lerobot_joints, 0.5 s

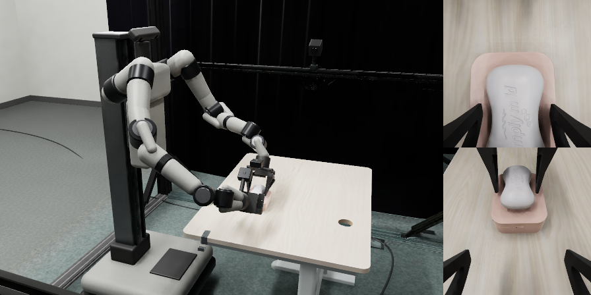R joints -31 40 -35 -55 27 -28 -81, 480 -199 73, 0 88 -47, 100 1 0, 88. L joints -23 15 -40 -93 -21 35 -66, 479 -66 50, -1 -57 -82, -100 0 1, 64. Camera 817 -1391 724, -32 88 -34, 94 34 0
{"right_j1.pos": -30.6, "right_j2.pos": 40.4, "right_j3.pos": -34.8, "right_j4.pos": -55.0, "right_j5.pos": 27.1, "right_j6.pos": -28.2, "right_j7.pos": -80.5, "right_grip.pos": 98, "left_j1.pos": -23.1, "left_j2.pos": 15.5, "left_j3.pos": -39.8, "left_j4.pos": -93.4, "left_j5.pos": -21.0, "left_j6.pos": 35.1, "left_j7.pos": -66.0, "left_grip.pos": 71}

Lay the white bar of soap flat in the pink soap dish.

{"right_j1.pos": -30.6, "right_j2.pos": 40.4, "right_j3.pos": -34.8, "right_j4.pos": -55.0, "right_j5.pos": 27.1, "right_j6.pos": -28.2, "right_j7.pos": -80.5, "right_grip.pos": 100, "left_j1.pos": -23.6, "left_j2.pos": 16.1, "left_j3.pos": -39.8, "left_j4.pos": -94.8, "left_j5.pos": -20.5, "left_j6.pos": 36.3, "left_j7.pos": -66.4, "left_grip.pos": 39}
